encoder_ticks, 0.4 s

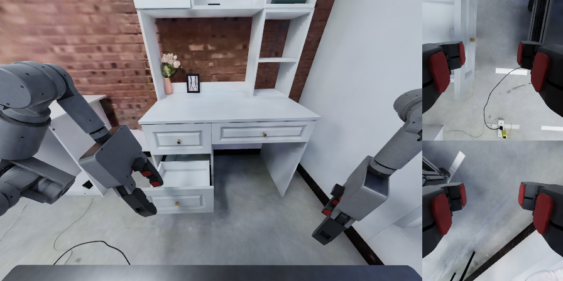R joints -22 37 60 -112 94 132 11, 385 -427 -240, 1 2 -100, 67 -74 -1, 106. L joints -160 -76 131 -107 -81 122 3, 459 229 -168, 2 -26 -97, -100 -5 0, 106. Torso joints 118. Base. Camera 129 0 317, 83 1 -56, 0 -100 -1
1801,2469,2725,773,3115,3547,2175,106,228,1184,3535,832,1124,3434,2087,106,118,0,0,2048

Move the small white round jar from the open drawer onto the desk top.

1801,2469,2725,773,3115,3547,2175,106,228,1184,3535,832,1123,3434,2087,106,118,18,-5,2047
